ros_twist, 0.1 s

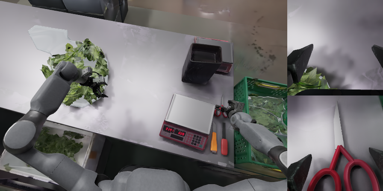R 595 -489 13, 61 -6 -79, -10 -100 0, 88. L 539 328 181, 14 -48 -86, -96 -27 -1, 88. Camera 103 37 1076, 43 5 -90, 12 -99 0

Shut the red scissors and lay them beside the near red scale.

right_twist: {linear: {x: -0.025, y: 0.002, z: -0.002}, angular: {x: 0.00, y: 0.00, z: 0.00}}
right_gripper: {position: 0.088}
left_twist: {linear: {x: 0.000, y: 0.000, z: 0.000}, angular: {x: 0.00, y: 0.00, z: 0.00}}
left_gripper: {position: 0.088}
